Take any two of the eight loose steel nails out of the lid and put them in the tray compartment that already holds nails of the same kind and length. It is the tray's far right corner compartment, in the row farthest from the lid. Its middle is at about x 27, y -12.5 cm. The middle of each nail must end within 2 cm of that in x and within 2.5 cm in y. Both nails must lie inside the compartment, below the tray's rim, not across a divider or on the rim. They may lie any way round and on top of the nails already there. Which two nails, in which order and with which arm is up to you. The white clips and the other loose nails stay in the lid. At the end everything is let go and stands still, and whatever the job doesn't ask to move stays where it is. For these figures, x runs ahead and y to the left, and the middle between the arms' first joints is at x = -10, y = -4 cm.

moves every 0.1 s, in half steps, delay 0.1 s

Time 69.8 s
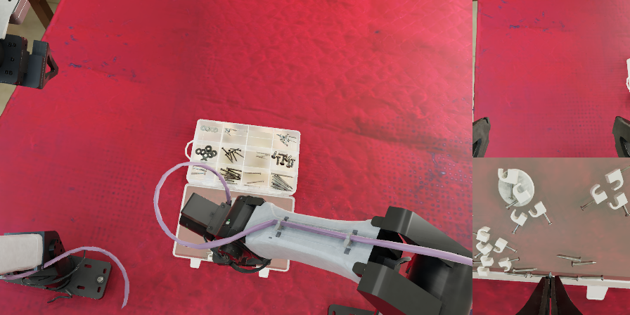C565 R504701290501600506600499498002 L416633351509588548598500482089

R493478506503500505499
R493478506503500505499
R493478506503500505499
R493478506503500505499
R493478506503500505499
R493478506503500505499
R493480506503500505499
R493484504
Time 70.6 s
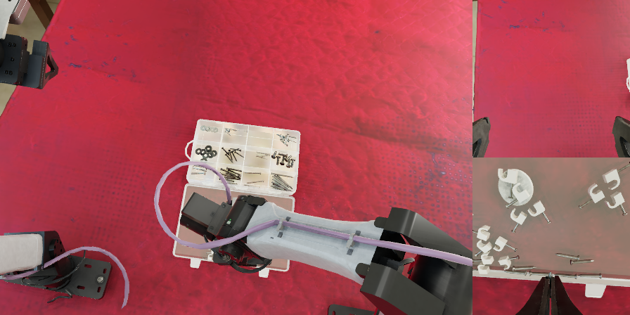C565 R504700290500600507600500497002 L416633351509588548598500482089

R495490503
R495494503
R495494503
R495494503
R495496503
R495496503
R497496503
R496496501
R497496503
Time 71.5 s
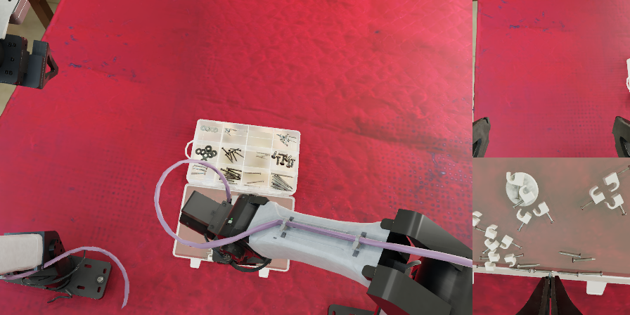C565 R503699290499600507600501498002 L416633351509588548598500482089

R497496503
R496496501
R496498501
R496498501
R497498503
R497498503
R497498503
R506484527500492500499
R515470552500482500499
R521464561498478500499
R526468564498472498499
R527472562495468497499
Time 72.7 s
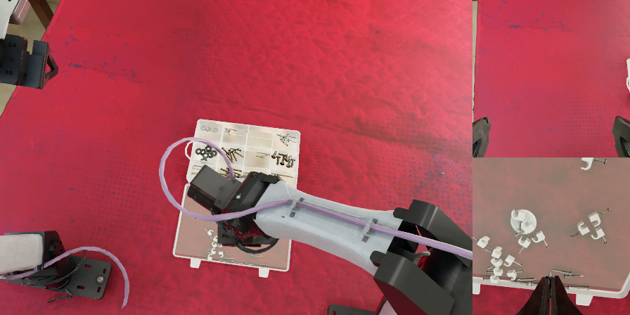C565 R506694301498600507600502503002 L416633351509588548598500482089

R528476566495466495499
R531484569493464495499
R533498567492464493499
R532506563490464492499
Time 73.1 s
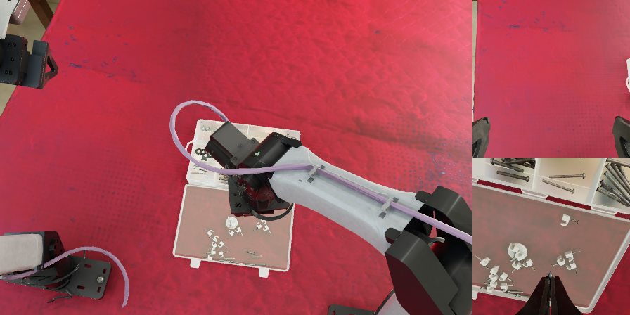C565 R511689314497600507599502515002 L416633351509588548598500482089

R530508565490464492499
R527508568491462494499
R529508569491464496499
R529512568491464496499
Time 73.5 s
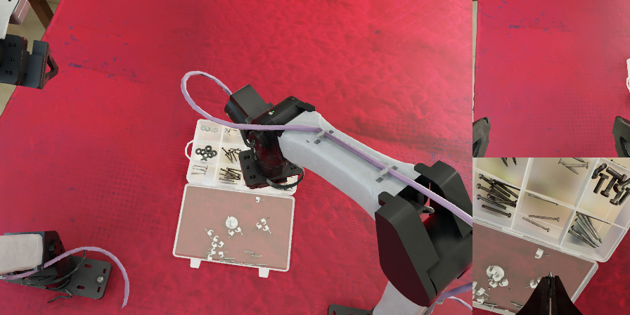C565 R516687327499600506596500528002 L416633351509588548598500482089

R529514568491464496499
R527518568489464496499
R527524568489466496499
R527530568489466496499
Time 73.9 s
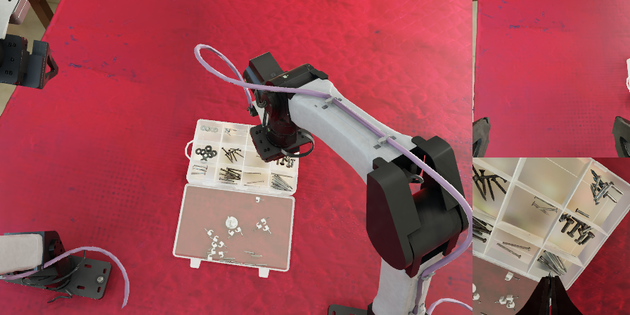C565 R521687339499600505592499540002 L416633351509588548598500482089

R526536564489466496499
R521548551489466496499
R516556537489466496499
R511558524489470498499
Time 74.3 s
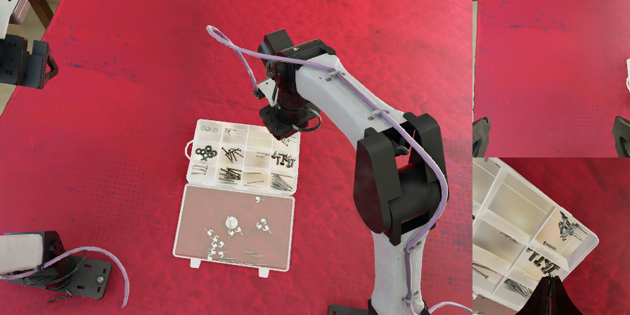C565 R527691352501600502584498553002 L416633351509588548598500482089

R506550517489476498499
R500546510492484500499
R495544505494490501499
R494544499494494501499
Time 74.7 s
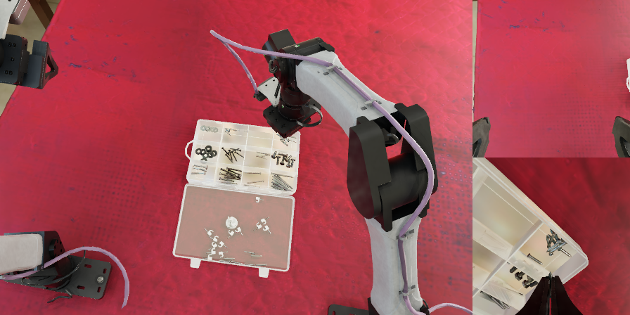C565 R528696354502600500579498561002 L416633351509588548598500482089

R494546499
R495550497
R497552495494498501499
R498554492494500501499
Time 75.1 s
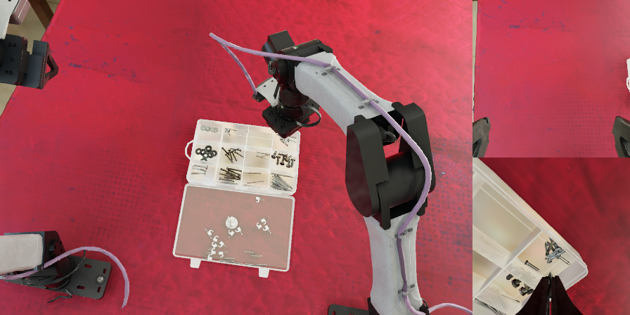C565 R528698355502600501578498562002 L416633351509588548598500482089

R498550492494500501499
R498544492492500502499
R496540493492500500499
R498536492492500500499
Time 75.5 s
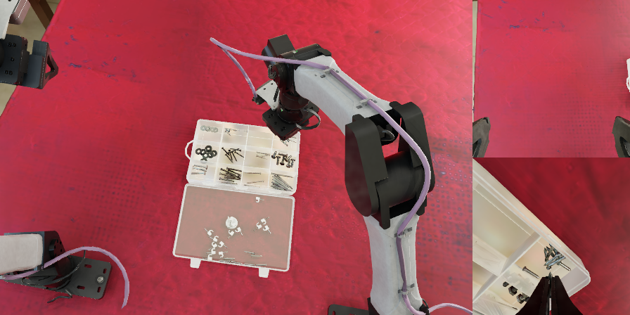C565 R528700355502600501578498562002 L416633351509588548598500482089

R496534493494500501499
R496530493494500501499
R496528493494500501499
R496528491494500501499
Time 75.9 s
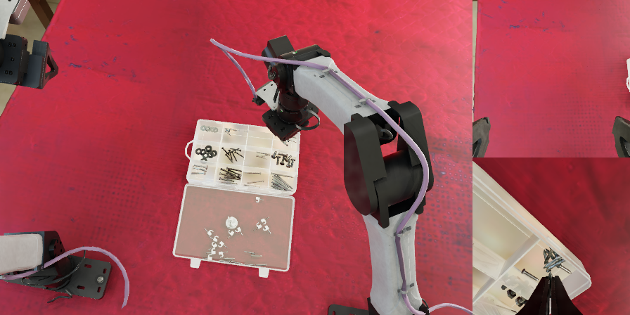C565 R528701355502600501578498562002 L416633351509588548598500482089

R496528491494500501499
R498528490494500501499
R498528490492500502499
R498528490492500502499
R498528490492500500499
R498528490492500500499
R496528491492500500499
R496528489492500500499
R498528488492500500499
R498528488492500502499
R496528489492500502499
R496528489492500502499
R498528488492500500499
R498528488492500500499
R498528488494500501499
R498528490494500501499
R498528488492500500499
R496526491494500501499
R496526491494500501499
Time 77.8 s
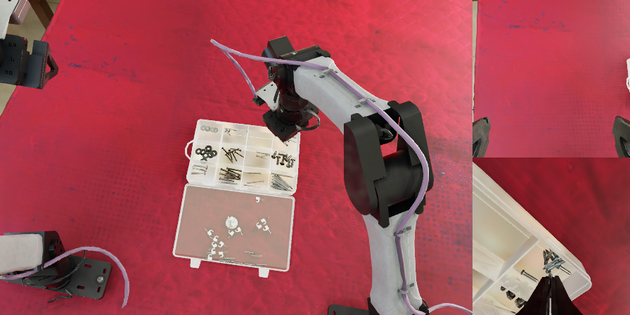C565 R528701356501600501578498562002 L416633351509588548598500482089

R496526491494500501499
R496526491494500501499
R496526491494500501499
R498526490494500499499
R498522490494500499499
R499514494
R497506497
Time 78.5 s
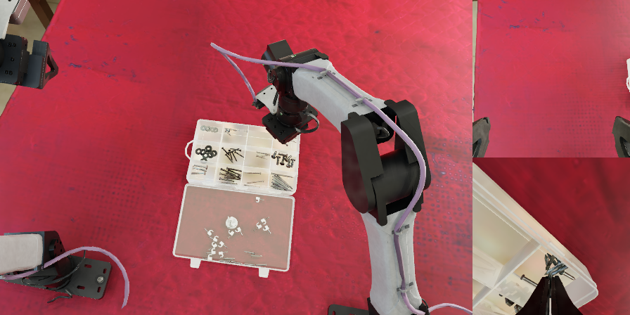C565 R528704355502600499578499562002 L416633351509588548598500482089

R497504497
R497504497
R497504497
R497504497
R497504497
R497504497
R499504496
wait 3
R500502498498500500514
R500502498500500500510
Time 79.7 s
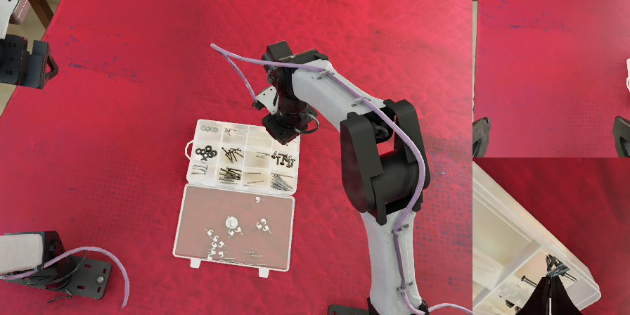C565 R528704354501600498578500562003 L416633351509588548598500482089

R500500500500500500507
hold
hold
hold
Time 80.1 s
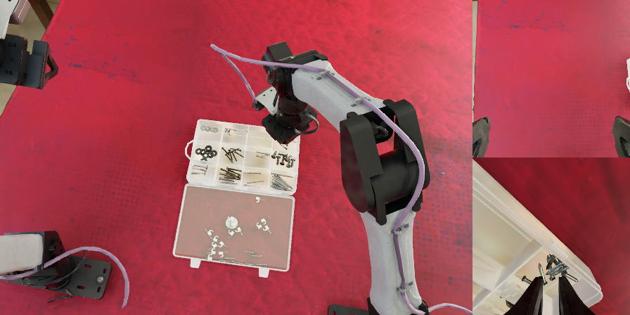C565 R528704354501600498578500562011 L416633351509588548598500482089

hold
R500474500
R500448500
R496418491502490500500
R490390484504480501500
R483394457506474501500
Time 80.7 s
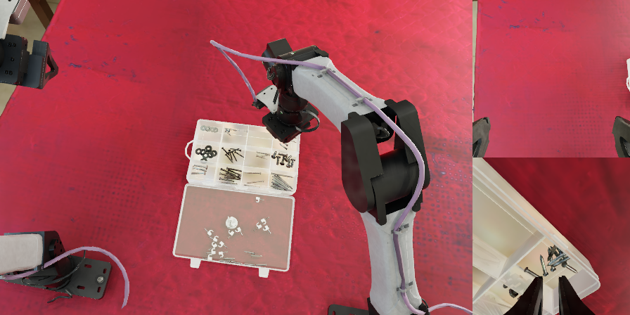C565 R528701353502600496578501563011 L416633351509588548598500482089

R474402434508472500500
R468420419508472500500
R473448410504474499500
R475468413503476497500
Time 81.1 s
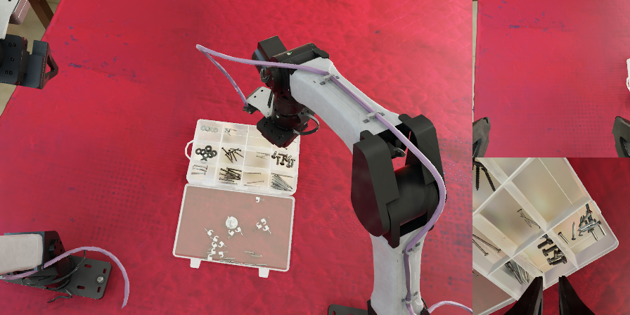C565 R524690344502600498569500572011 L416633351509588548598500482089

R476476417506476499500
R472480424510476500500
R469480429513476503500
R467482431515478503500
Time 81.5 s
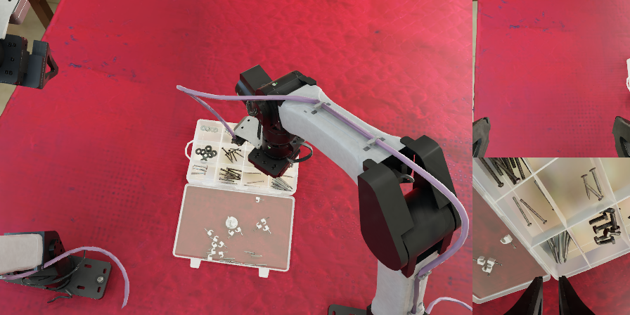C565 R519689326504600495558501581011 L416633351509588548598500482089

R467486431515478503500
R467490433515480503500
R469492433513482503500
R470498435513484503500
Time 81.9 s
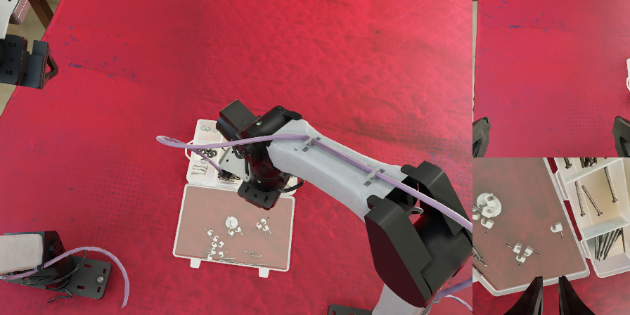C565 R515691312505600498546500589011 L416633351509588548598500482089

R470502435513484503500
R470506435513484505500
R471518443513484505500
R472522455513486505500
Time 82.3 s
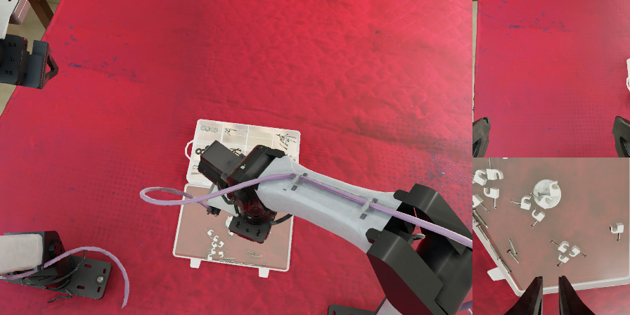C565 R511695298506600499535499594011 L416633351509588548598500482089

R475524469512490508500
R475518481512492508500
R479510490512496508500
R483510497511494506500
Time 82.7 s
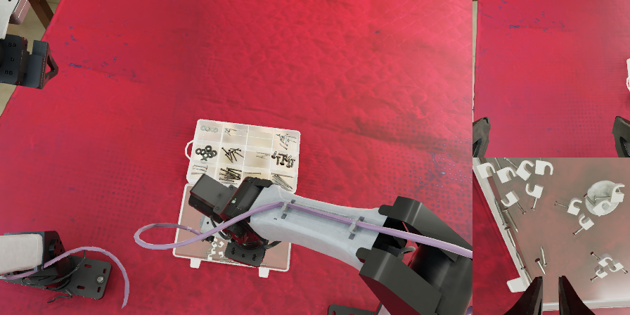C565 R509700292505600501529498596011 L416633351509588548598500482089

R488512502509492504500
R493514506509492504500
R495516505509492502500
R495516503506490501500
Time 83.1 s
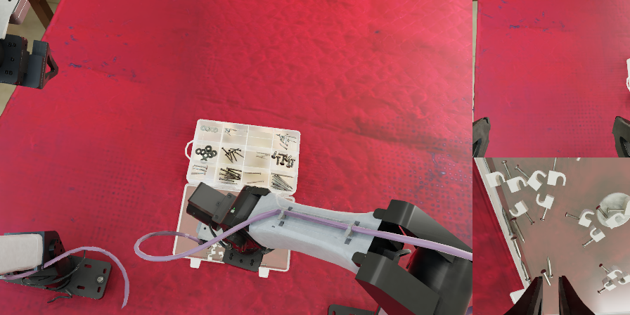C565 R508702291503600503527496596011 L416633351509588548598500482089

R495516503506488501500
R495516503506488501500
R497512503506490501500
R497506503506492501500
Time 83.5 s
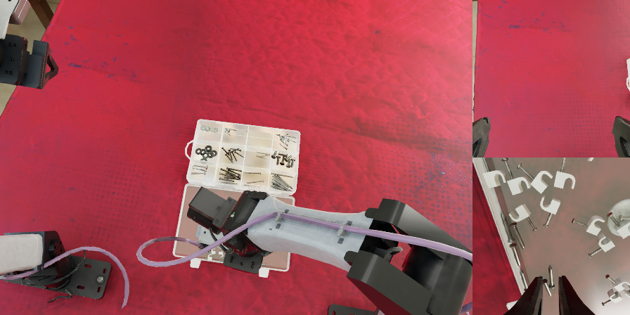C565 R507705291503600504523496597011 L416633351509588548598500482089

R495500505506494501500
R497498505506494501500
R499498504506496499500
R499498504504496499500
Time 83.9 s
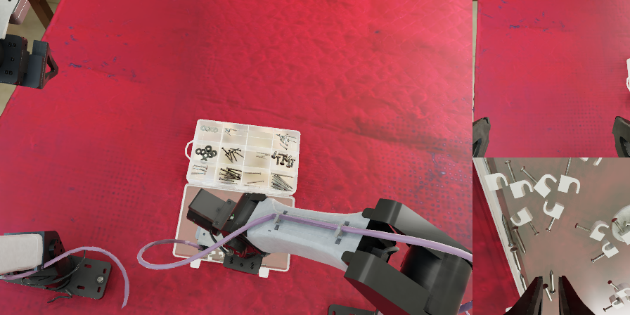C565 R507706291502600504522495597011 L416633351509588548598500482089

R501498504504496499500
R501498504504496499500
R501498504
R501498504
R501498504
R501498504
hold
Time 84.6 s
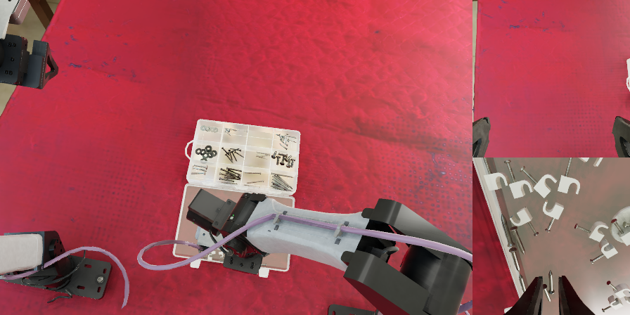C565 R507706291503600505521494598011 L416633351509588548598500482089

hold
hold
hold
hold
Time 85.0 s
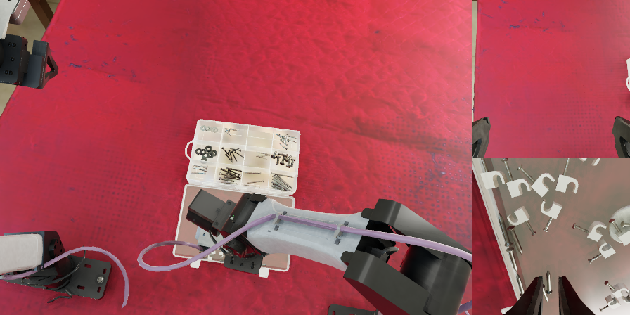C565 R507706291503600506520494598011 L416633351509588548598500482089

hold
R498502498500498500500
R497506497500496500500
R497508497
R500512498
R500512500
R500512500
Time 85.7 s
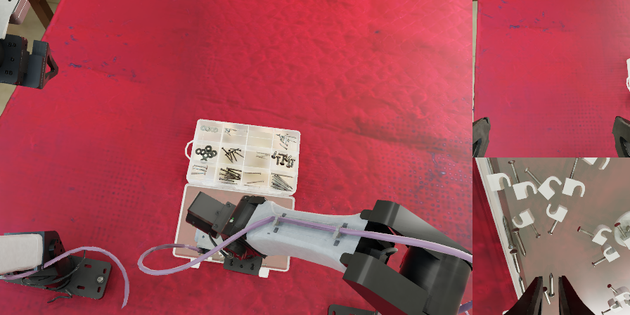C565 R507707291502600506519493598011 L416633351509588548598500482089

R500512500
R502512500
R502512500
R502510500
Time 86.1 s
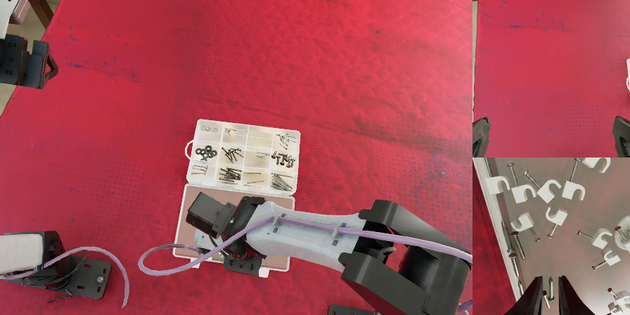C565 R507707291502600507519493598011 L416633351509588548598500482089

R502510500
R502508500
R502508500
R504508499
R504508499
R504508499
R502508500
R502508500
R502506500
hold
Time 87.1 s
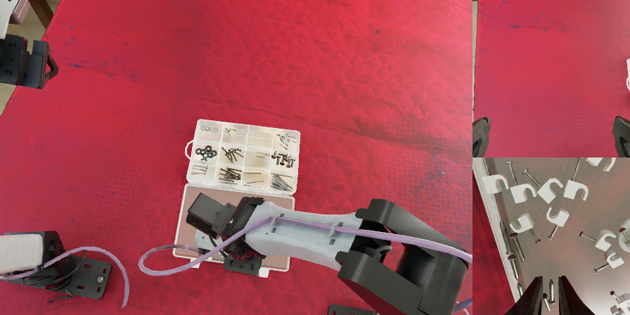C565 R507708291502600506519493598011 L416633351509588548598500482089

hold
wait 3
R500502500500500500488
R500502500500500500488
hold
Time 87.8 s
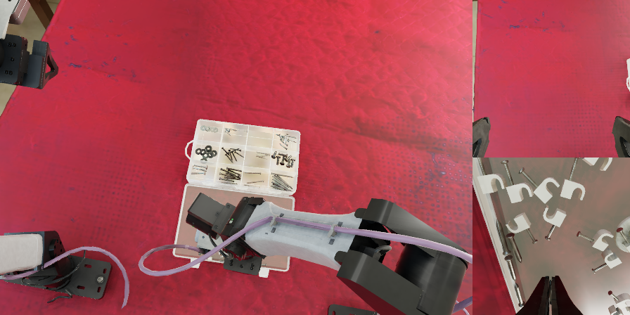C565 R507708292503600507519492598001 L416633351509588548598500482089

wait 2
R494488501501500504499
R487472505502500508499
R490448508504500507499
R490424512503500505499
R488426513504500507499
R490444510503500505499
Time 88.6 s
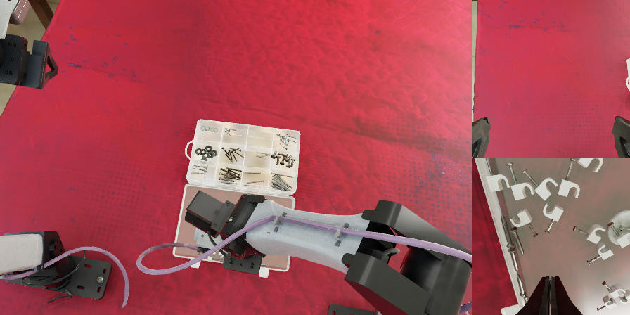C565 R505702292501600508518492598001 L416633351509588548598500482089

R500470502
R504478501
R498478502
R495478505
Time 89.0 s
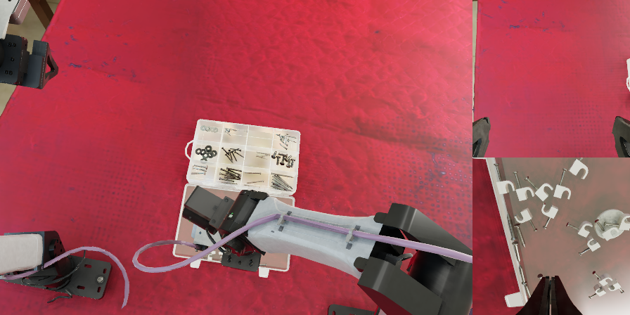C565 R506701292502600508518492598001 L416633351509588548598500482089

R495478505
R493478508501502506499
R493478506501502506499
R493478506501502506499
R493478506503502505499
R493478506503502505499
R493478506503502505499
R503464532501508506499
R512450557499514506499
R515444568499518506499
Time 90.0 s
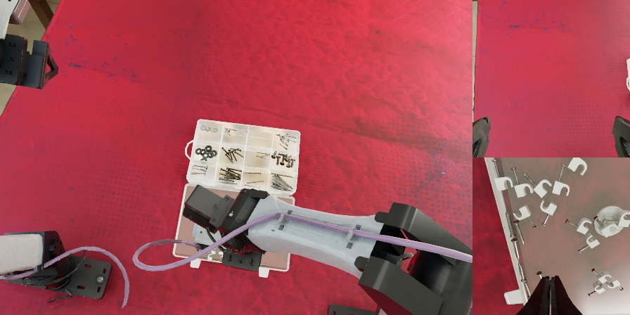C565 R507699295502600507521493598001 L416633351509588548598500482089

R520448574499518504499
R523458569497516503499
R527466568494514501499
R529476571494514499499
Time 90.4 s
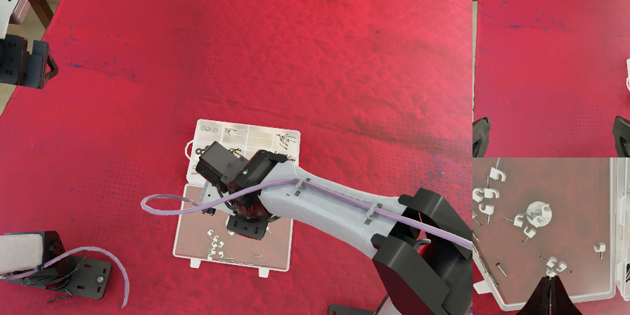C565 R510692309500600508533492594001 L416633351509588548598500482089

R531484571491514498499
R529488568491514498499
R529488571492514500499
R530490573492516500499
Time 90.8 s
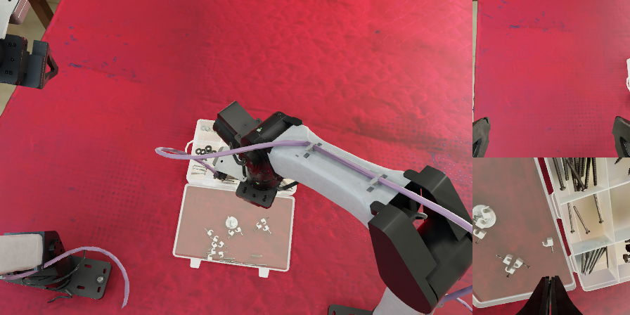C565 R514690321501600506541494591001 L416633351509588548598500482089

R528492572492514502499
R528496572492516502499
R529498571492516502499
R527500570492516500499
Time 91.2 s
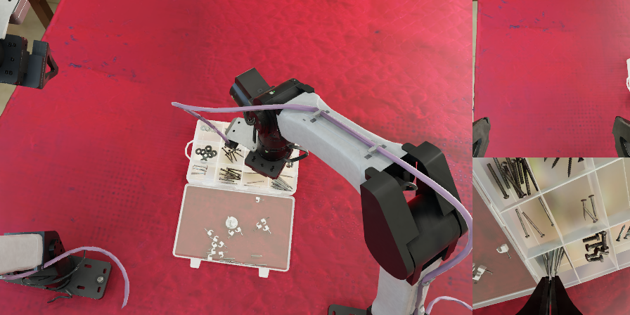C565 R518690333501600504549496587001 L416633351509588548598500482089

R529506571492516500499
R529512569492516500499
R530514565492516500499
R526526554492516502499
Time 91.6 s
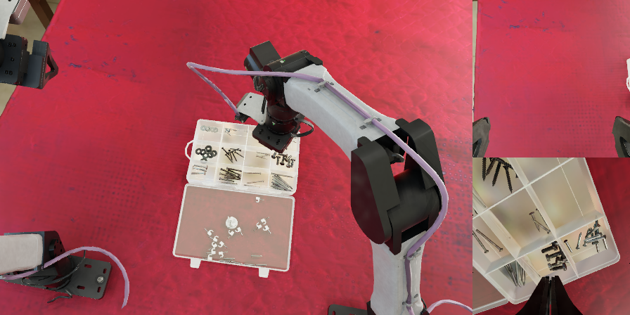C565 R523691348502600502558497581001 L416633351509588548598500482089

R521534541492516502499
R514538530492516502499
R509532525492514502499
R506526517497512503499
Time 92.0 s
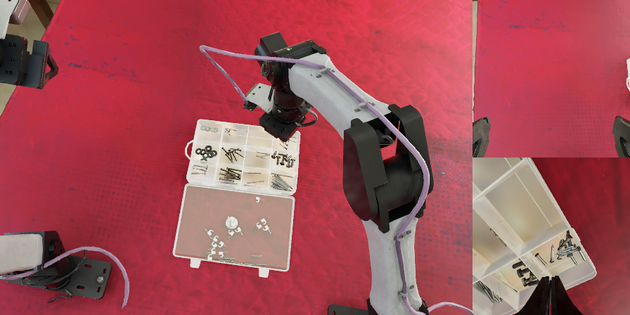C565 R526697353503600500563499578001 L416633351509588548598500482089

R504522509497508503499
R501522506498506502499
R501526504498506502499
R502530502498506502499
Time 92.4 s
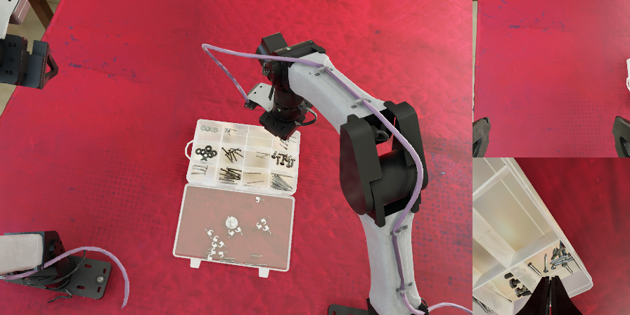C565 R526699355502600500564499577001 L416633351509588548598500482089

R504532499497506503499
R504532501496504501499
R502528502496504501499
R504522501496506501499
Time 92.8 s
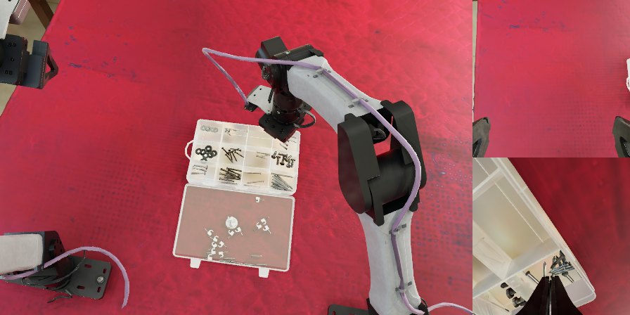C565 R526702355502600499564499577001 L416633351509588548598500482089

R504516501
R504512499
R504512499
R506512499
R506512499
R506512499
R506512499
R506512499
R506512499
R503510497
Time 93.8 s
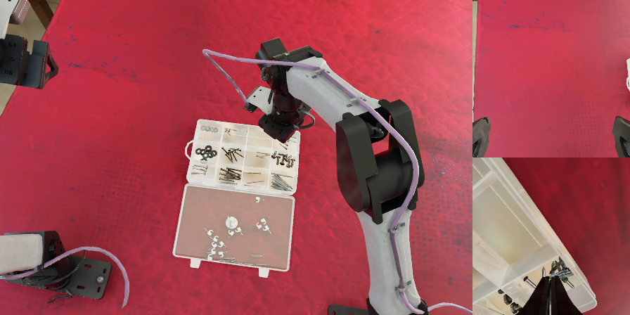C565 R526703355502600499565499576001 L416633351509588548598500482089

R502506498
hold
hold
hold
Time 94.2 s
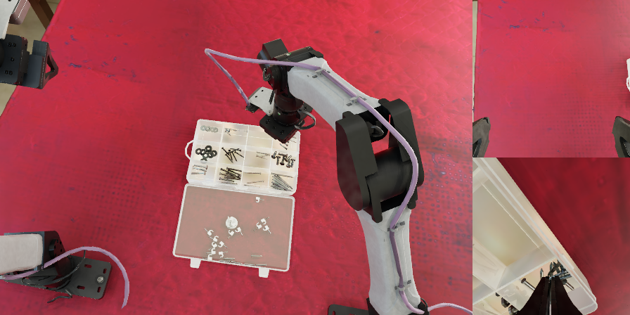C565 R526704355502600498566500575001 L416633351509588548598500482089

R500502498500500500514
R500502498500498500510
R500500498500498500507
hold
hold
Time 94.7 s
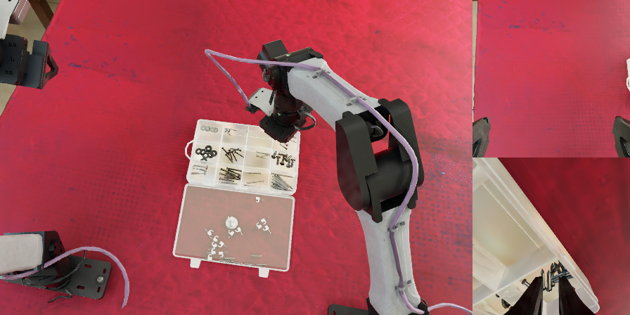C565 R526704355502600498566500575011 L416633351509588548598500482089

hold
hold
R500474500
R500448500
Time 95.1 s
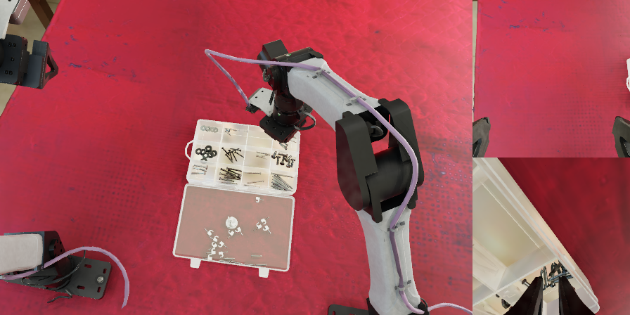C565 R526704355502600498566501575011 L416633351509588548598500482089

R500416500
R499388504
R502374498502500502538
R509372486502500502538
